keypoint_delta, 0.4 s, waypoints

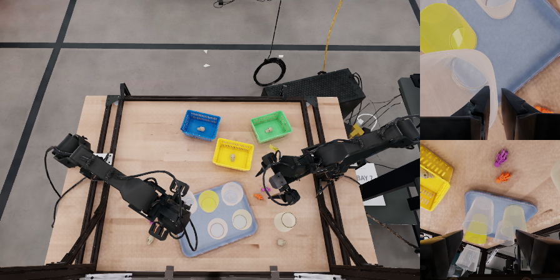R 198 882 219, -59 79 -18, 47 15 -87, 79. L -98 867 129, 31 95 4, -41 16 -90, 5. Camera 1030, 1 91 41, 100 -1 0

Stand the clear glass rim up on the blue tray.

R499494478546537510575530517 L513533483456508515455511505
